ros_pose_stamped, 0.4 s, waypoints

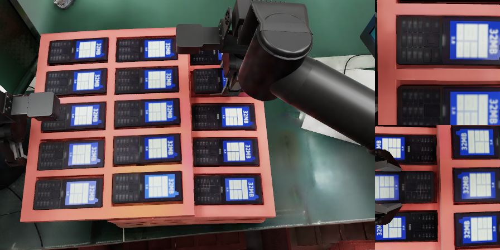R 513 -85 191, 1 13 -99, 100 -5 0, 55. L 432 336 138, -1 -17 -99, -100 4 0, 106. Camera 159 27 914, 34 -2 -94, -7 -100 0
right_pose: {position: {x: 0.5133, y: -0.0846, z: 0.1908}, orientation: {x: -0.722, y: -0.689, z: -0.049, w: 0.044}}
right_gripper: {position: 0.0550}
left_pose: {position: {x: 0.4321, y: 0.3363, z: 0.1377}, orientation: {x: 0.690, y: -0.719, z: 0.058, w: 0.063}}
left_gripper: {position: 0.1060}

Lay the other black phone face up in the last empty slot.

right_pose: {position: {x: 0.5138, y: -0.0786, z: 0.1828}, orientation: {x: -0.722, y: -0.688, z: -0.055, w: 0.055}}
right_gripper: {position: 0.0437}
left_pose: {position: {x: 0.4318, y: 0.3362, z: 0.1375}, orientation: {x: 0.689, y: -0.719, z: 0.061, w: 0.062}}
left_gripper: {position: 0.1066}
